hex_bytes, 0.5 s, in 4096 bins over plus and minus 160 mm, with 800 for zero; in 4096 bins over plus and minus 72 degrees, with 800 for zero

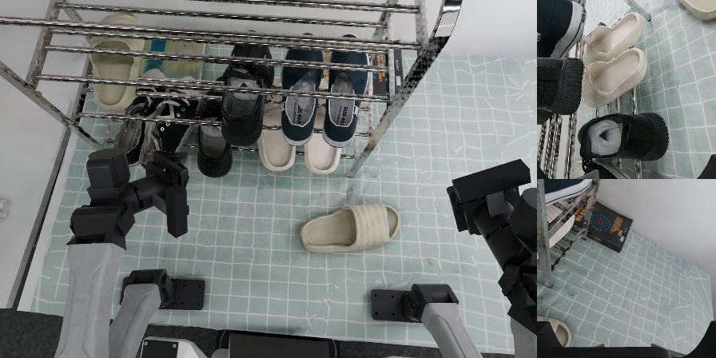R 379 633 162, 6 59 81, 89 -40 22, 49. L -182 718 251, 66 56 50, -9 72 -68, 54. Camera 915, 0 96 30, 100 0 0

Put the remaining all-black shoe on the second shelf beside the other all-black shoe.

8008008008008008005647AA7AE9678457C27DD444
